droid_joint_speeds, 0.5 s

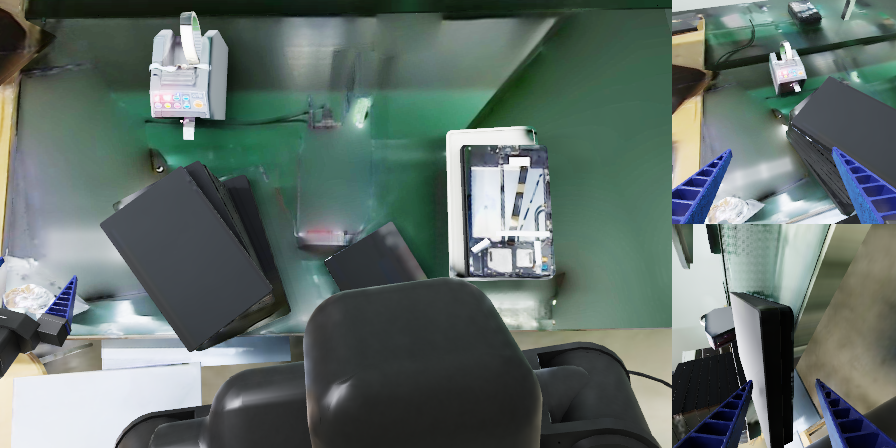R joints 53 -19 22 -86 18 -46 8, 52 -133 8, 84 34 -41, -38 -16 -91, 63. L joints 65 51 69 -130 126 51 136, 251 414 357, 76 -32 -57, -38 -92 1, 103. Camera 133 22 1122, 16 -2 -99, -15 -99 0

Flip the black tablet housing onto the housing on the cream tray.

[0.00, -0.10, 0.12, -0.24, -0.14, 0.23, -0.08, 0.49, 0.00, 0.00, 0.00, 0.00, 0.00, 0.00, 0.00, 0.00]
